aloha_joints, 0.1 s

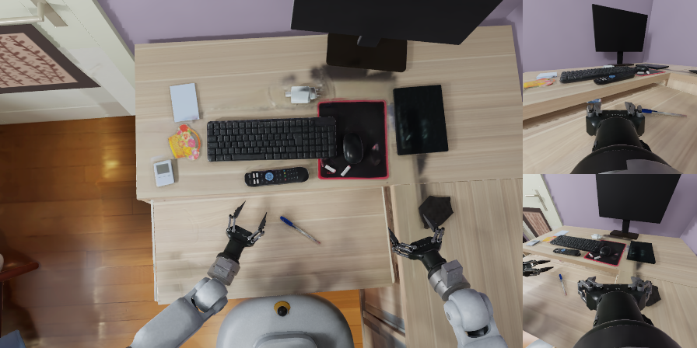R joints -109 41 53 125 47 -35 -5, 411 -340 182, 77 21 -61, 26 -96 0, 102. L joints 55 -42 36 -95 -43 -13 -21, 490 72 48, 82 -49 -30, -51 -86 0, 72. Camera 368 62 1509, 15 -1 -99, -8 -100 0
[0.954, -0.728, 0.624, -1.667, -0.753, -0.220, -0.363, 0.70, -1.901, 0.716, 0.922, 2.187, 0.818, -0.606, -0.091, 1.00]

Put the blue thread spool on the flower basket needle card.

[0.974, -0.723, 0.616, -1.582, -0.753, -0.319, -0.328, 0.76, -1.901, 0.716, 0.922, 2.187, 0.818, -0.606, -0.091, 1.00]
